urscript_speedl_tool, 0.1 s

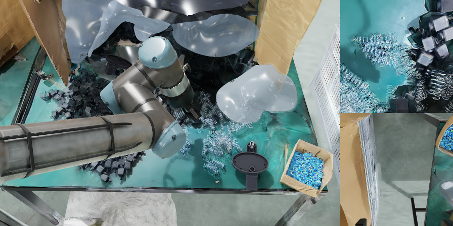R 553 430 351, 3 88 47, -100 0 6, 88. L 24 762 513, 26 96 10, -53 5 85, 16. Camera 842, -4 82 57, 100 5 0

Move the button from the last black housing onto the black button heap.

speedl(in_tool([0.000, 0.000, 0.000, 0.00, 0.00, 0.00]), a=5) # right
rq_move(0) # right
speedl(in_tool([0.176, 0.088, -0.070, 0.09, -0.17, 0.50]), a=5) # left
rq_move(255) # left
